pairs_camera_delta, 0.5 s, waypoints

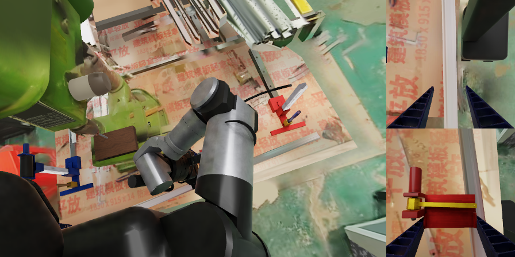R 37 150 795, 58 10 81, 30 90 -32, 82. L -453 392 756, 49 10 87, 36 88 -30, 57. Camera 843, -11 -29 -95

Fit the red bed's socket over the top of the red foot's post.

R: position x=+37 y=-40 z=-47 rotation rx=-0.1 ry=+0.1 rz=+0.1 grip=-40 | L: position x=+0 y=+0 z=+0 rotation rx=+0.2 ry=+0.8 rz=+0.1 grip=+1
